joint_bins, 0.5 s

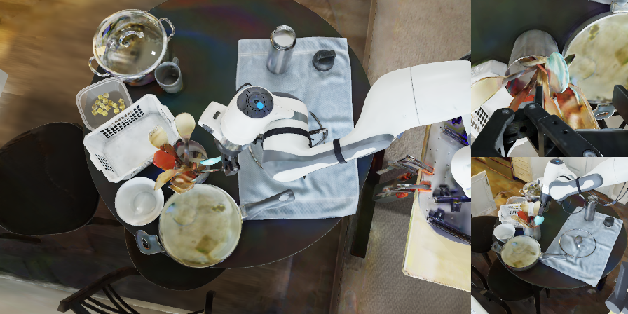R joints 3 40 13 -80 -2 133 -17, 761 196 315, 19 16 -97, -51 86 4, 72. Camera 667 400 1383, 5 -19 -98, -97 -26 0

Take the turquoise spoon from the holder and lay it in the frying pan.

126 129 131 129 126 128 129 207
